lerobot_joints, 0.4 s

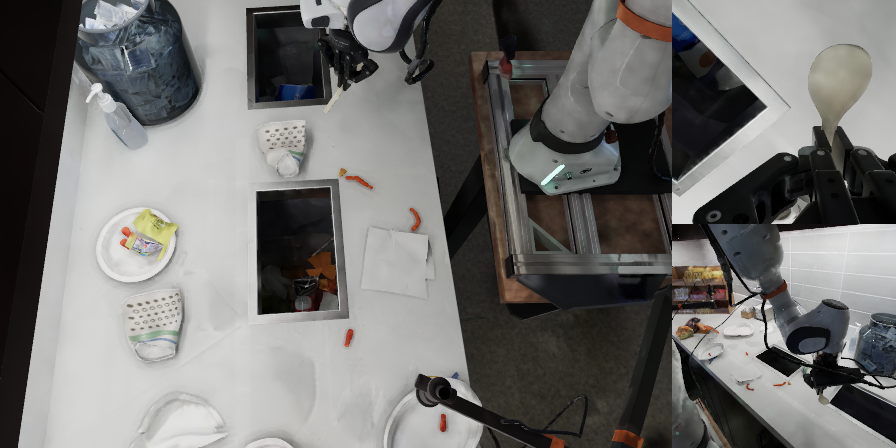R joints -12 0 -6 -152 13 154 -82, 412 -124 85, 6 8 -100, -79 61 0, 10. Camera 431 499 904, 0 -36 -93, -100 0 0
{"j1.pos": -11.7, "j2.pos": -0.2, "j3.pos": -6.0, "j4.pos": -151.9, "j5.pos": 12.8, "j6.pos": 153.8, "j7.pos": -82.3, "grip.pos": 11}

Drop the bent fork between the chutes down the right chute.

{"j1.pos": -13.1, "j2.pos": 11.8, "j3.pos": -8.0, "j4.pos": -138.0, "j5.pos": 9.8, "j6.pos": 151.0, "j7.pos": -82.8, "grip.pos": 0}
